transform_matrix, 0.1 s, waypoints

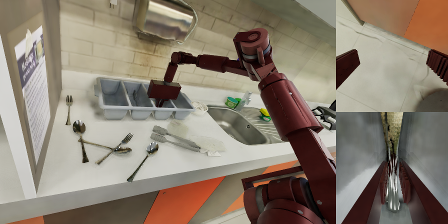R 671 -664 29, 6 -3 -100, -42 -91 1, 14. L 483 390 -438, 53 -1 -85, -3 -100 0, 92. Base. Head -49 40. Camera 206 -34 491, 45 -73 -51, -70 -65 30
right matrix: 0.906 -0.419 0.057 0.671 -0.418 -0.908 -0.034 -0.664 0.066 0.007 -0.998 0.029; gripper: 0.014
left matrix: 0.850 -0.029 0.525 0.483 -0.025 -1.000 -0.014 0.390 0.525 -0.001 -0.851 -0.438; gripper: 0.092
base: 0.000 0.000 0.000
head: -0.853 0.698

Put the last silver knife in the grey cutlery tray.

right matrix: 0.906 -0.420 0.057 0.671 -0.418 -0.908 -0.034 -0.664 0.066 0.007 -0.998 0.030; gripper: 0.000
left matrix: 0.849 -0.029 0.527 0.483 -0.025 -1.000 -0.014 0.391 0.527 -0.001 -0.850 -0.438
head: -0.847 0.698
